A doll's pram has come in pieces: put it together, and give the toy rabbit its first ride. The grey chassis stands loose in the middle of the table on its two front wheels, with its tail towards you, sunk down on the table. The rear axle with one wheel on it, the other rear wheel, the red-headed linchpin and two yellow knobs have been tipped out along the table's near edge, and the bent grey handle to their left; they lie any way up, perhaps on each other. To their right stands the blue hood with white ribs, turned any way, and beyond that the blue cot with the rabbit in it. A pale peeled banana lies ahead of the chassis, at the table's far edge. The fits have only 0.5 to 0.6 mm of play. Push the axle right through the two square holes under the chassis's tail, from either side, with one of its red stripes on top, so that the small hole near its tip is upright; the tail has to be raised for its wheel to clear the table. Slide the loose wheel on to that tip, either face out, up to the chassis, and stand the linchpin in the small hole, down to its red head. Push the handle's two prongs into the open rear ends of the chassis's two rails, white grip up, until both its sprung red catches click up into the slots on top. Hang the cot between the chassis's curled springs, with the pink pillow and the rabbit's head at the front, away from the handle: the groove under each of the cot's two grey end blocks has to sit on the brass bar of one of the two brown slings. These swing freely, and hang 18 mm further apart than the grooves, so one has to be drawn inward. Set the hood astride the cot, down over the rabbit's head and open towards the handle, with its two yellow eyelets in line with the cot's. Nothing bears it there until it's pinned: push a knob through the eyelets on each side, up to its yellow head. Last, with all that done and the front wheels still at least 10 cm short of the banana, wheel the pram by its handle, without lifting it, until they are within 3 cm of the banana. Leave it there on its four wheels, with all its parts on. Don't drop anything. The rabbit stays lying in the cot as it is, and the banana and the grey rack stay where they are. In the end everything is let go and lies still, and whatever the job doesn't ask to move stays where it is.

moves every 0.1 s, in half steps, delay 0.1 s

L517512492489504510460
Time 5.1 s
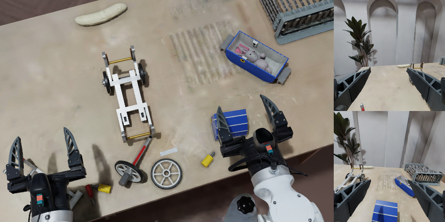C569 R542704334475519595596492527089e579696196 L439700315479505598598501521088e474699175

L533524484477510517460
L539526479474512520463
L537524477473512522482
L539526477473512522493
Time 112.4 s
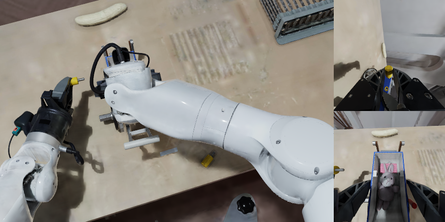C569 R480722354488587548597500525081e556651289 L447720353519523595495403524017e416666225

R519456484503470497500 L502502501
R529470493503466495500 Le507516489
R526476495503464495500 Le507520488
R530480498504466493500 L504514493
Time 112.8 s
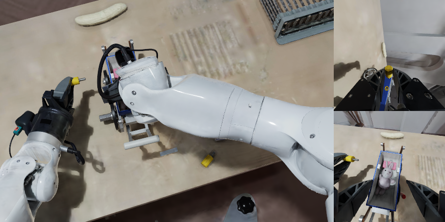C569 R483715350480587545589498545081e567647292 L447719354519523595495403524017e417668224

R528478497503464495500 L501504496
R528480497503464495509 L497492503
R530480498504466493509 L497494503
R528484495504464493505
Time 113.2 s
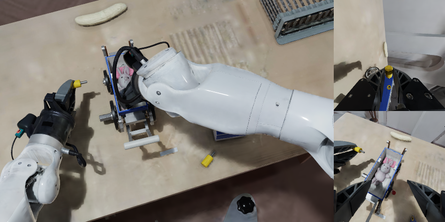C569 R489712349472588540574493567086e576642292 L448721353519523595494403525017e418669223

R528486497503464495500e532446502 Le507516489
R530490498502466494500e527438501 Le507518489
R532486502506464491500 L503510495
R531490500504464493500
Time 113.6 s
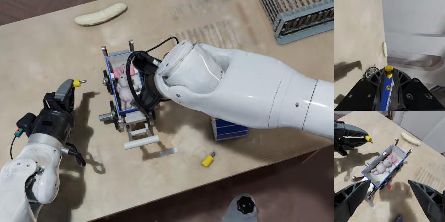C569 R494710347466588532552490585088e583634292 L448721353520524595494403525017e418670222

R530494496502464492500 L497494503
R529492500504466493500e509448496 L497494503
R529492500503466495500e507448496
R532492502506464493500
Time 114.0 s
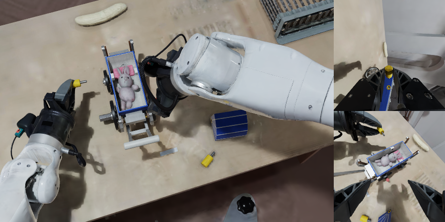C569 R499710345462590523527487596088e586626291 L448720353519523595494403525017e418671222

R531496500504464493500
R530498498504464493500
R529498500504464493500 Le506510493
R530500498502466492500 Le506510493
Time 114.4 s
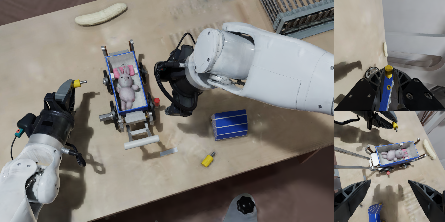C569 R505710344461591514499485599088e587620291 L448720353519523595495403525017e419671222

R528502497504466493500 L503508495
R526502495503464495500
R526502495502462494500 L495496503
R528504497502464492500 L496496501
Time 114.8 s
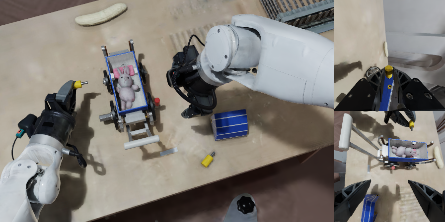C569 R511711343463593505472484595088e587617290 L448721353520524595494403525017e419672221

R526504497504464493500
R524506494503462495500
R526506495502464494500
R526508495502464492500
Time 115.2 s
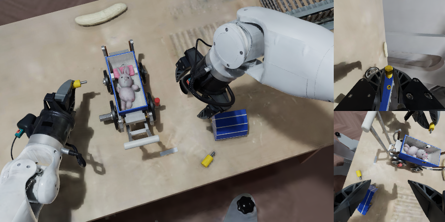C569 R517712342467594497446484583088e586617290 L448721353519523595494403525017e419672221

R526510495502464492500
R527512493502464494500
R527514493502464494500
R527516493502464492500
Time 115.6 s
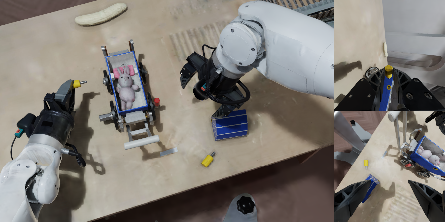C569 R523714341473596490426486565088e585617291 L448721353519523595494403525017e419672221

R525516492502462492500
R525518490502462494500
R527520491502464494500
R527522491502464492500
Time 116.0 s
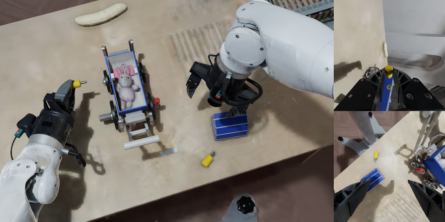C569 R528717339482597486410489542088e583618291 L448721353519523595494403525017e419672221

R525524492500464492500
R523526490500464494500
R525528490502462494500
R523526490502466494500
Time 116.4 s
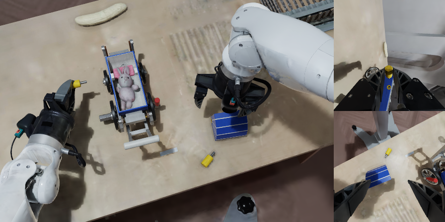C569 R534722338491598483402494516088e582619292 L448721353519523595494403525017e419672221

R519522491499472496500
R515516492499478496500
R508510494499488498500
R504508493499488498500
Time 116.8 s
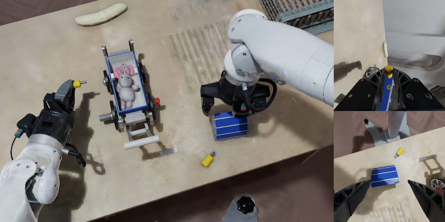C569 R538725337497598483400497498088e581621292 L448721353519523595494403525017e419672221

R507510496501486498500
R508512494501486498500e508514500
R508512492499484498500e508514500
R506512491498484499500
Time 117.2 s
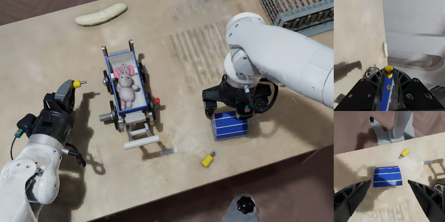C569 R540727337501599483401499489088e582623292 L448721353519523595494403525017e419672221

R503508495500490500500
R501504496
R499500496
hold
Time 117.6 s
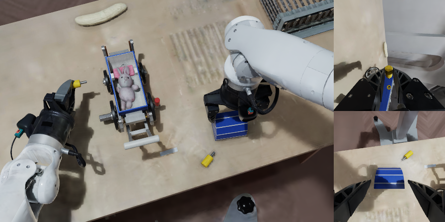C569 R541728336503599483401500483088e582624292 L448721353519523595494403525017e419672221

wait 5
R501520498
R501540496500502500500
R503546490
R501540490
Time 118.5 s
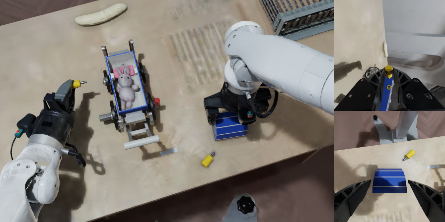C569 R542733336502599483401500483088e582626292 L448721353519523595494403525017e419672221

R500532494
R500526494
R499514496500500500475
R499506498500500500475
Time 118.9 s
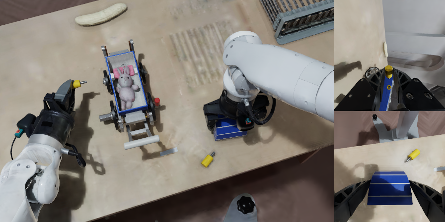C569 R542739334502599483401500484083e582630293 L448721353519523595494403525017e419672221

R498502499500500500486
R498502499500500500486
R498502499500500500486
R498482499
R500462500
R501448504
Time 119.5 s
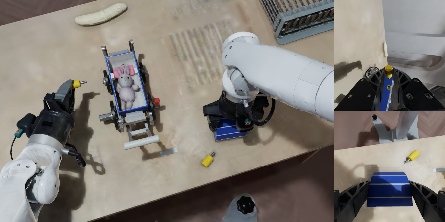C569 R541737334502598483401500483078e582629292 L448721353519523595494403525017e419672221

R503446505
R501468502
R503488503e496486499
R504498501e494492500
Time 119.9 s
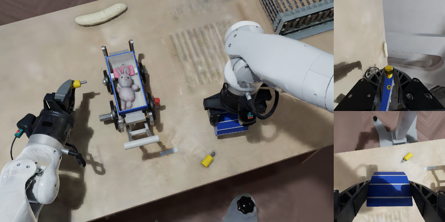C569 R541730334502599483401499484078e584624292 L448721353519523595494403525017e419672221

R501496502
R499496502
R501496502
hold
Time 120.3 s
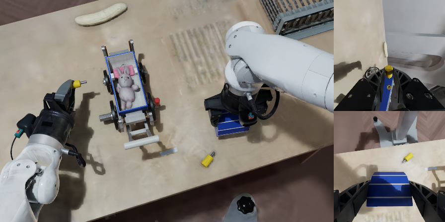C569 R541729334502599483401500483078e583623292 L448721353519523595494403525017e419672221

hold
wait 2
R488490505498516501490
R477480510497532505490
R473476517498534506490
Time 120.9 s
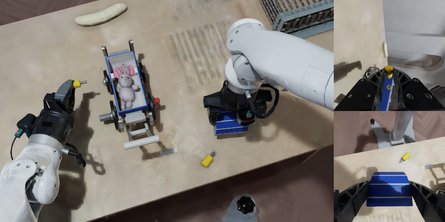C569 R540728334499598481400498492078e582622292 L448721353519523595494403525017e419672221

R475476516498534506490
R473476516498534506490
R473476516498534506490
R471476515498536506490
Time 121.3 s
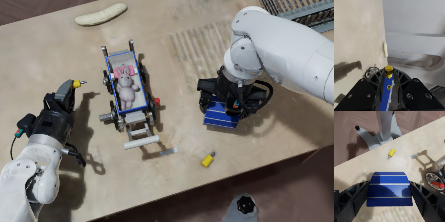C569 R534723337490598481402494519078e581621292 L448721353519523595494403525017e419672221

R471476515498536506490
R471478515498534506490
R471478515498534508490
R472478513498536508490
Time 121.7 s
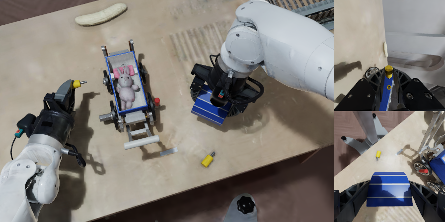C569 R528719340481597483411490544078e581620292 L448721353519523595494403525017e419672221

R474480514498536506490
R472482513497534505490
R472482513496534507490
R472482513498536508490
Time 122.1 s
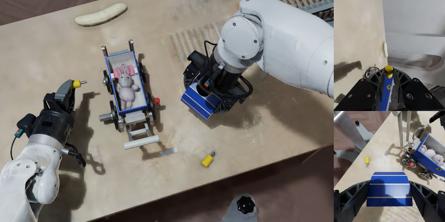C569 R522715343472595487427488567078e582619292 L448721353519523595494403525017e419672221

R472482513498536508490
R472482513498534508490
R472482513498534508490
R472484511498536506490
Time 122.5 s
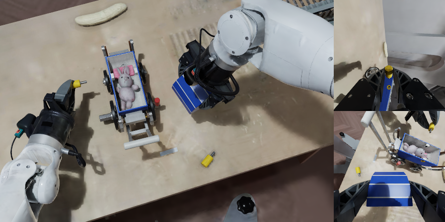C569 R517711346465593494448486584078e583619291 L448721353519523595494403525017e419672221

R472484513498536506490
R470484511496534507490
R472484513496534507490
R472486511498534508490
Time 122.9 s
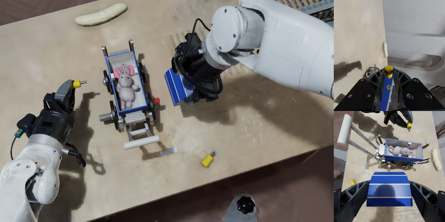C569 R511708349460592503473486595078e584618291 L448721353519523595494403525017e419672221

R471488509498534508490
R471490509496536507490
R471490509496536507490
R473490509496534507490
